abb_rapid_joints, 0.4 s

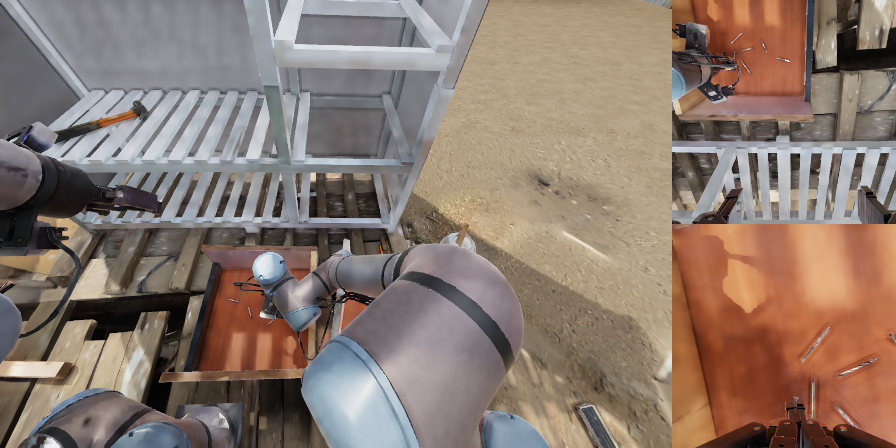R joints 130 -55 112 -151 -89 53, 360 167 75, 7 6 -100, 22 97 7, 1. L joints 71 -126 112 -103 -81 -16, 378 367 553, 47 0 -88, 0 100 0, 87. Camera 86 3 897, 59 -2 -81, -2 -100 1
T_ROB_R: MoveAbsJ [129.9,-55.4,111.7,-151.1,-89.4,53.3], vmax, fine, tool0;
T_ROB_R: g_MoveTo 1.2;
T_ROB_L: MoveAbsJ [71.2,-125.7,112.3,-102.7,-81.1,-15.6], vmax, fine, tool0;
T_ROB_L: g_MoveTo 87.4;

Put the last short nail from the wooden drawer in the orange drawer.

T_ROB_R: MoveAbsJ [128.9,-68.8,110.4,-136.6,-89.1,59.3], vmax, fine, tool0;
T_ROB_R: g_MoveTo 0.0;
T_ROB_L: g_MoveTo 87.5;
